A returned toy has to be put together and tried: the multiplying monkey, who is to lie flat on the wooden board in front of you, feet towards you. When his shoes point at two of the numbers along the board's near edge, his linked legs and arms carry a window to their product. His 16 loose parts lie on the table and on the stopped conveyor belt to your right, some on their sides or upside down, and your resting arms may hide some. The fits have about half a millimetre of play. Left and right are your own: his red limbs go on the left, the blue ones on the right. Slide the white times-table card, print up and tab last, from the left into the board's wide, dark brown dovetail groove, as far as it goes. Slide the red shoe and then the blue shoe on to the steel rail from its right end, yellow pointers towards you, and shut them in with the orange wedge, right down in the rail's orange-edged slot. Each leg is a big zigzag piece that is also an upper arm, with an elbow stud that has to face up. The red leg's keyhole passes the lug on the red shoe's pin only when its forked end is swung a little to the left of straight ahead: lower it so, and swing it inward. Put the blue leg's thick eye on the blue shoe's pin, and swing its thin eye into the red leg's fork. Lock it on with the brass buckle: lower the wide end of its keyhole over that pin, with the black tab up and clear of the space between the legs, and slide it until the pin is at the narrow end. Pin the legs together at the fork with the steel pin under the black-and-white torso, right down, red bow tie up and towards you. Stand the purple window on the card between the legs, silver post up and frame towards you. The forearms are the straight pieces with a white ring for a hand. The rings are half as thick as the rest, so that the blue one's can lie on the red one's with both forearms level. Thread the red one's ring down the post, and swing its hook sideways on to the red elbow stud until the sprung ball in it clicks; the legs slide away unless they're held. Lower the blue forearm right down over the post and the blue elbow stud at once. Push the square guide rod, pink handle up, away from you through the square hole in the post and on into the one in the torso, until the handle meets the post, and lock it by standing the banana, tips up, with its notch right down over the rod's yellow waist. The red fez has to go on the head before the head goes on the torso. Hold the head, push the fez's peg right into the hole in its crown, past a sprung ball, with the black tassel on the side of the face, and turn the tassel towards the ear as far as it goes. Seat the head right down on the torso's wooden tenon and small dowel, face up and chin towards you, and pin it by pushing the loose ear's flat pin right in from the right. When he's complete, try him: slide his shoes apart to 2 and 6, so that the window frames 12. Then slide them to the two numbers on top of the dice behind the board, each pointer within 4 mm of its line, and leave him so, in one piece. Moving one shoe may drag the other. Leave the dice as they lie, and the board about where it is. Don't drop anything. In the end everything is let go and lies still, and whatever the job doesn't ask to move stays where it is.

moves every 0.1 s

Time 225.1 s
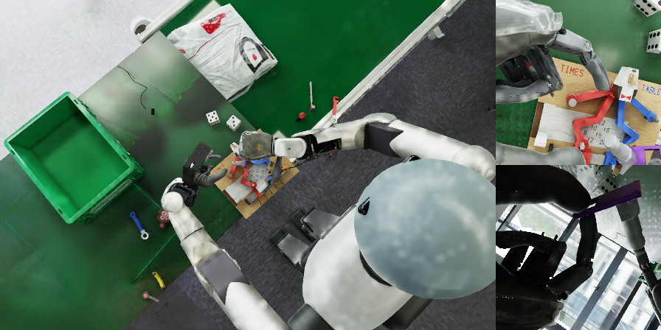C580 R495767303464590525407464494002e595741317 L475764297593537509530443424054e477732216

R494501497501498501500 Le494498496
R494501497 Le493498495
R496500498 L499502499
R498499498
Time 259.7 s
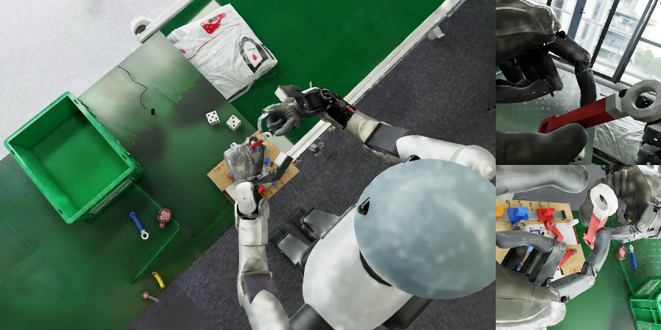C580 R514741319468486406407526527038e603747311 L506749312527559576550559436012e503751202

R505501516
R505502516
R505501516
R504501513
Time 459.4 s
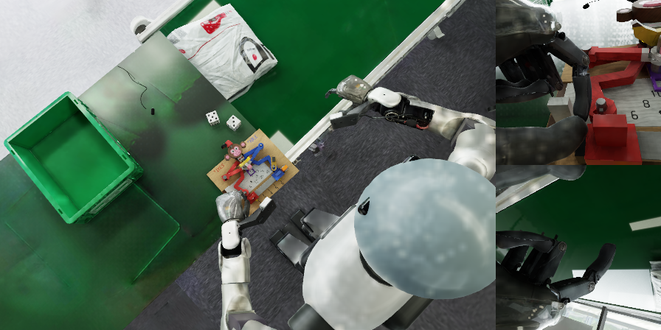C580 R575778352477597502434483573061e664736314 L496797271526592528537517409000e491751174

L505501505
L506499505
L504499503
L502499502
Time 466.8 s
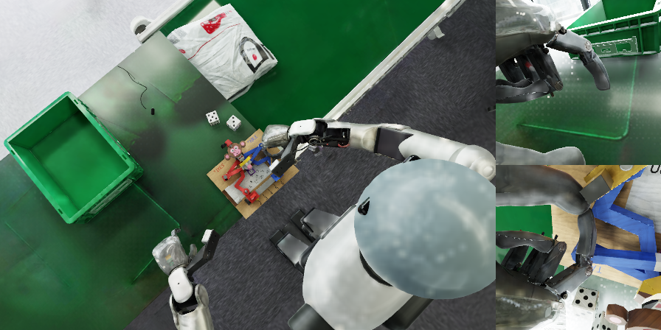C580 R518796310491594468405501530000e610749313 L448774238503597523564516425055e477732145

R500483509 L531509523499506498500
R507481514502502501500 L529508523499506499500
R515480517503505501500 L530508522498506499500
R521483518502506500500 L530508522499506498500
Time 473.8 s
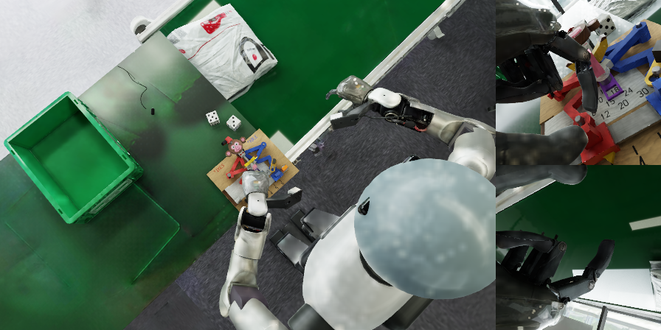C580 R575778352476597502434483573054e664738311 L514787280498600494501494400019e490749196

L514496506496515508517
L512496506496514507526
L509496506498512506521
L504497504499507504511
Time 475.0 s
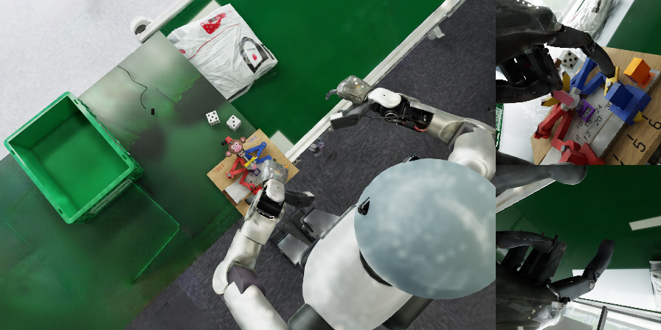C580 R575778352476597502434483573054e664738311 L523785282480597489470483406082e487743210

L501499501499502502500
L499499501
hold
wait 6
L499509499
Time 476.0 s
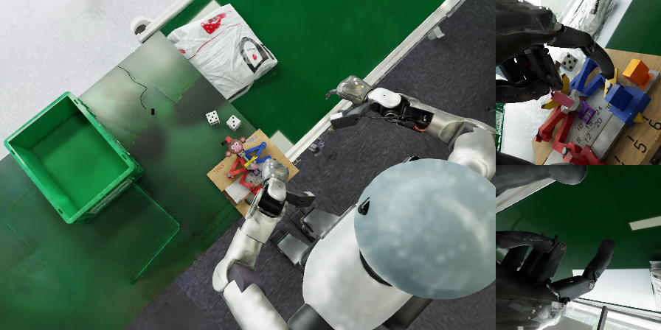C580 R575778352476597502434483573054e664738311 L523785283478597489470483406082e487742211

L499518499
L499517497
L500510498
L500506499
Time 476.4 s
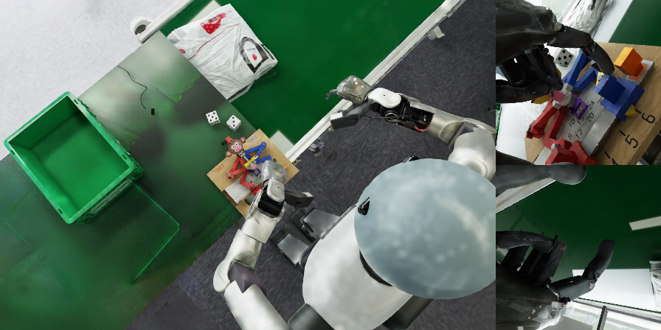C580 R575778352476597502434483573054e664738311 L523790283478597489470483406082e488743210

L500506498
L499507497
L498509496e504505494
L497509496e504505494
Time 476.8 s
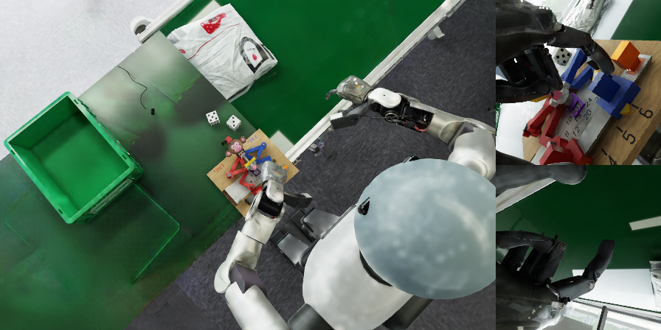C580 R575778352476597502434483573054e664738311 L522792282478597490469483406083e488744209

L499508496
L496505495
L493504494
L493504494
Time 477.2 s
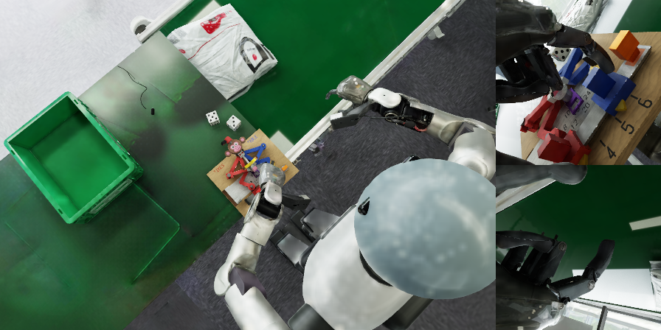C580 R575778352476597502434483573054e664738311 L521794281478597489470483406083e488744207

L494503495
L495502495
L495502494
L495502494
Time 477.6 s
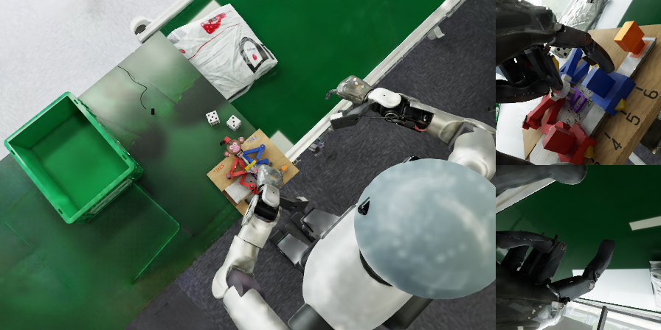C580 R575778352476597502434483573054e664738311 L519794279478597490470483406083e487744206

L496502495
L498502497
L499502498
L499502499
L499502499
L499502499
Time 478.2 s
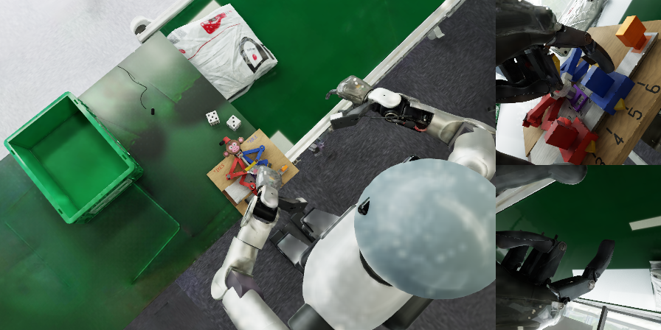C580 R575778352476597502434483573054e664738311 L518794279478597489470483406083e486744205

hold
hold
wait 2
L501487501
L503474502
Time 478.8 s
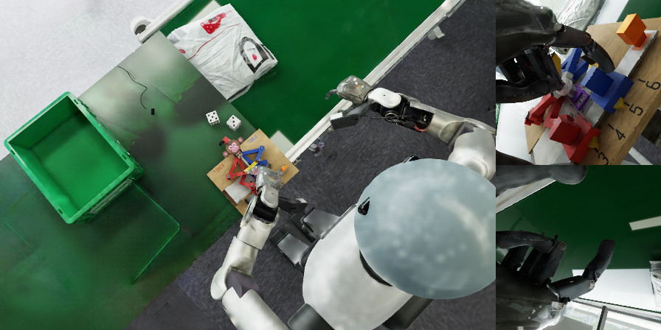C580 R575778352476597502434483573054e664738311 L518792278478597487470481407083e486744204

L495475496503497503500
L489484489504495506500
L488492484502495506500
L495495492501497503500
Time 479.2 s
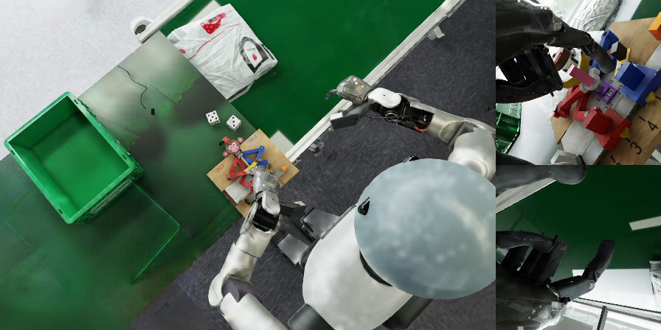C580 R575778352476597502434483573054e664738311 L514786274472595488477481404084e484745200

L495498494501498503500
L494498493502497503500
L494498492502497503500
L496498493501498503500
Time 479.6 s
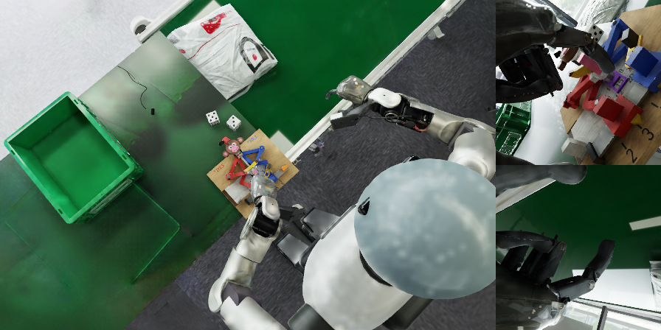C580 R575778352476597502434483573054e664738311 L512786270467594488482481403084e484746197

L497498495501498502500
L498498497
L498498497502499501500e495498498
L497498497502498502500e495498498
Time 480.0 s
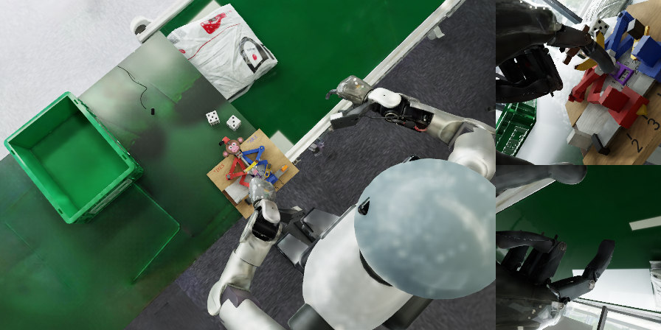C580 R575778352476597502434483573054e664738311 L510786268466593488485482403084e483746195

L497497497501499502500
L499497499
hold
L501498501
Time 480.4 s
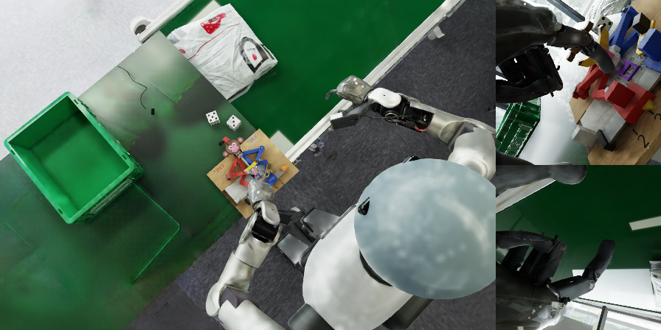C580 R575778352476597502434483573054e664738311 L509786267464593488486482403084e482746194

L501498501
L502498502
L501499501
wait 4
L500508501
L500515501
L500514499
L501512498
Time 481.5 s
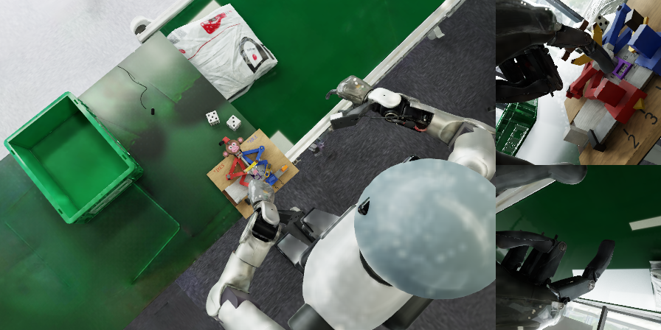C580 R575778352476597502434483573054e664738311 L509790268465593489485483403084e483746194

L500512498
L500511498
L500510498
L500508499
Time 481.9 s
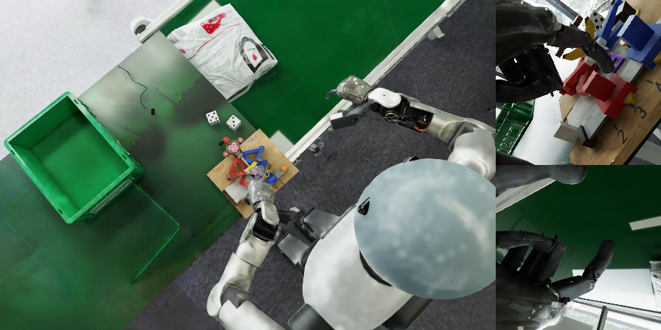C580 R575778352476597502434483573054e664738311 L509793268465593489485483403084e483746193

L500505499
L499503497
L497502496
L496502495
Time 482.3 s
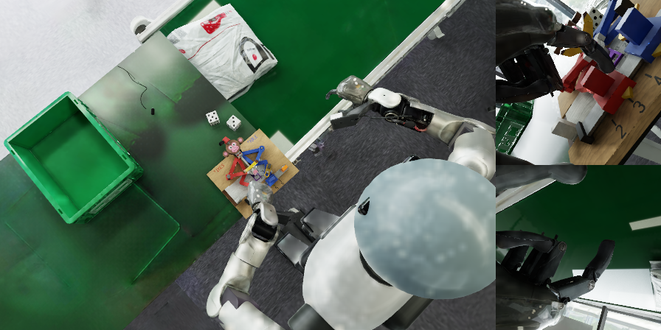C580 R575778352476597502434483573054e664738311 L509794267465593489485483403084e483746193

L497501496
L498501497
L499502498
L499502498
L499501498
L499501499
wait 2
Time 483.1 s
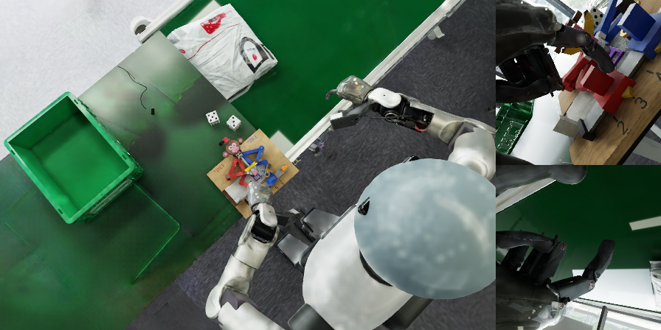C580 R575778352476597502434483573054e664738311 L508794267465593489485483403084e482746192

L501484501
L502466502
L502473506
L502490506
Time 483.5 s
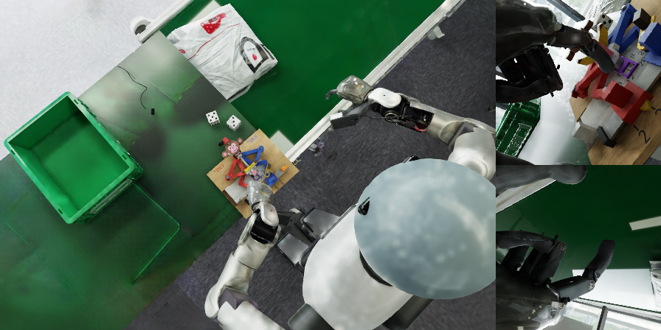C580 R575778352476597502434483573054e664738311 L508787267464593488486482403084e482745193

L502498502
L501498502
L501498502
L501498502
L501498502
L501499501
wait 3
L487497493503495498500
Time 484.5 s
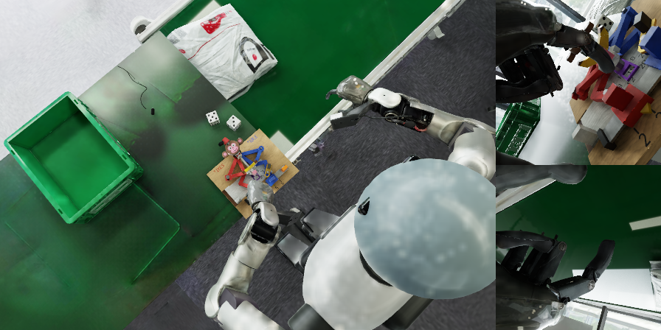C580 R575778352476597502434483573054e664738311 L508786267465593489486484402084e481745192

L474494487506489496500
L474497485504490497500
L476498484504491496500
L471496483506489494500
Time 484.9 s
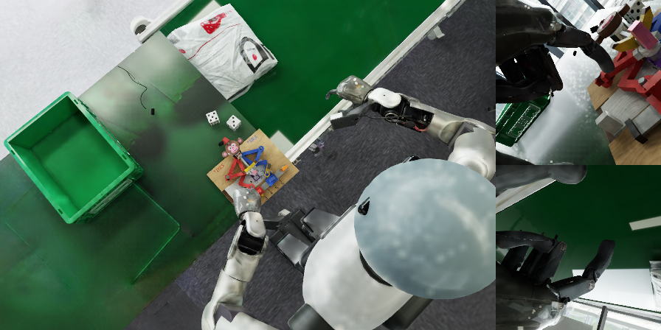C580 R575778352476597502434483573054e664738311 L498783262473596494500493400084e479745181

L474498484504490496500
L475498484504491496500
L472496484506489494500
L474498485504490496500
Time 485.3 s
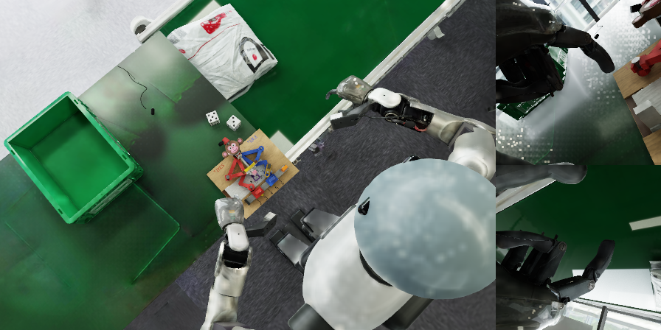C580 R575778352476597502434483573054e664738311 L487781257481598498514501401084e477743170

L475498484504491496500
L471495483505489495500
L474497484503491496500
L476497485504491496500
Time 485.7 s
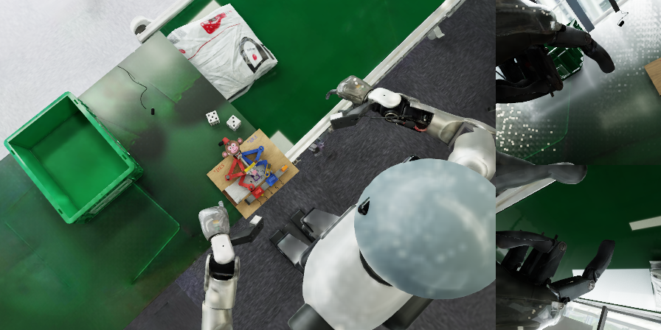C580 R575778352476597502434483573054e664738311 L477778252487599504527507404084e477740161

L471496483506489495500
L475498484504491496500
L475499484503491496500e506496483
L471497483505489495500e507495482
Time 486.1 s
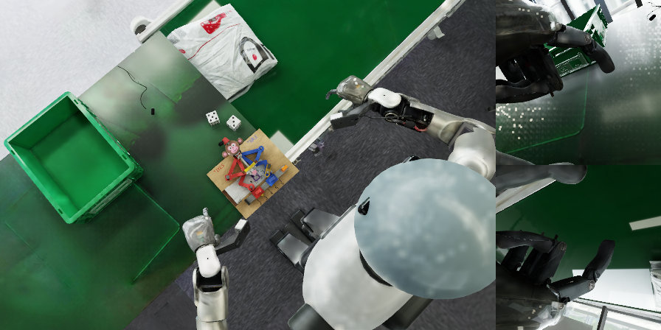C580 R575778352476597502434483573054e664738311 L466776247493599511541513410084e478738154

L476498484504490496500
L477499484504491496500
L475497485505491495500
L475498485503491496500
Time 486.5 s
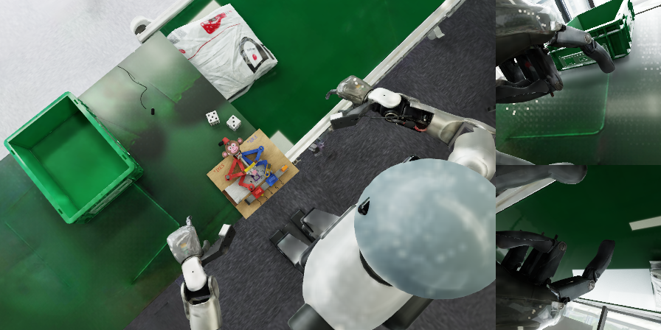C580 R575778352476597502434483573054e664738311 L456774242498598518554516417084e479735148

L486500491501495498500
L489500492501496498500
L488499492502495497500
L487500492502495498500
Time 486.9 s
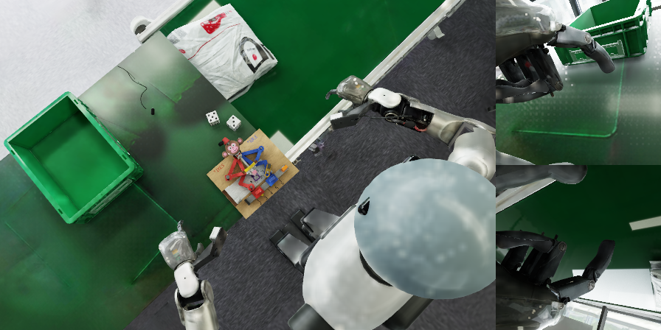C580 R575778352476597502434483573054e664738311 L451773239500598521560517422084e480735146

L490500493502497499500
L492500494501497499500
L493501495500497499500
L494501495500498499500
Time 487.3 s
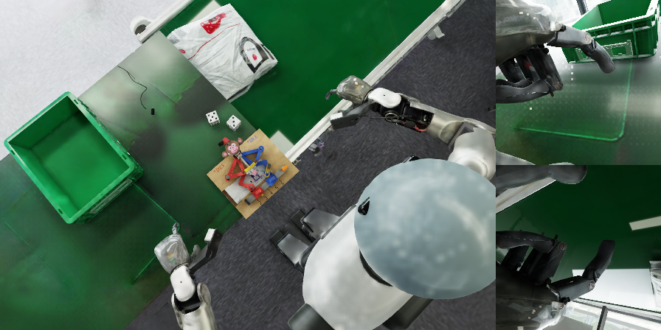C580 R575778352476597502434483573054e664738311 L448772238501597523563518425084e480734145

L494500495501498499500
L494500495501498499500
L494501496500498499500
L496501497
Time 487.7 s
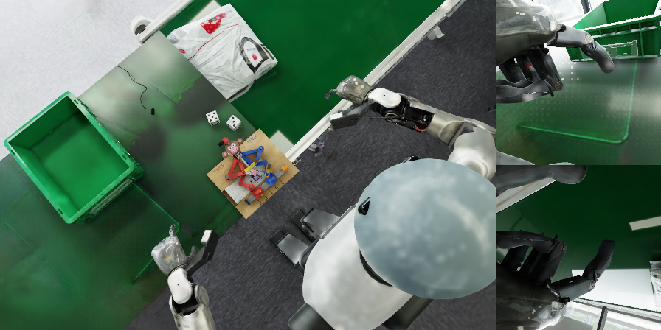C580 R575778352476597502434483573054e664738311 L446772237501597525565518426084e480734145

L498501498
L499501498
L499501498
L499501498
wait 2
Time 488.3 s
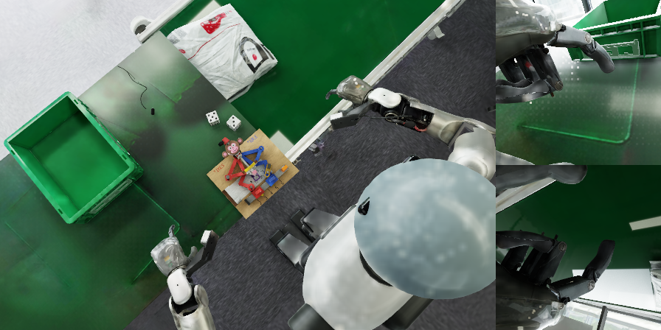C580 R575778352476597502434483573054e664738311 L446772236501597525565518426084e480734145

hold
hold
hold
hold
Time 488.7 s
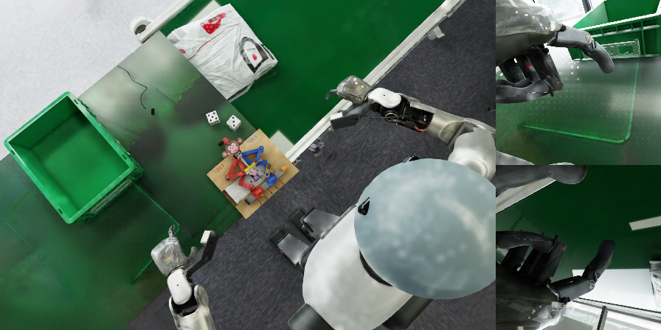C580 R575778352476597502434483573054e664738311 L446772236501597524565518427084e480734145

hold
hold
hold
hold
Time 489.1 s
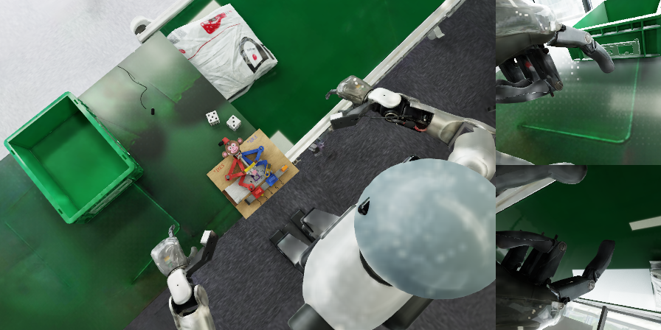C580 R575778352476597502434483573054e664738311 L446772236501597524565518427084e480734145

hold
hold
hold
hold
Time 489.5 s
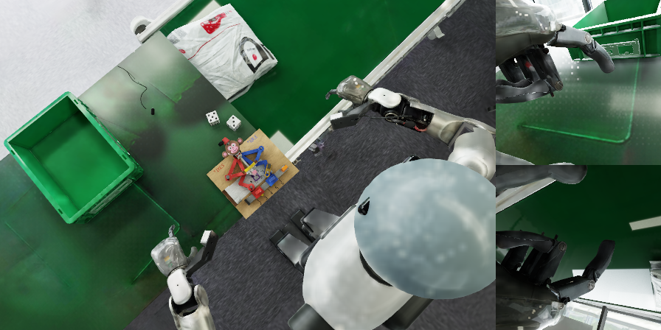C580 R575778352476597502434483573054e664738311 L446772236501597524565518427084e480734145

done
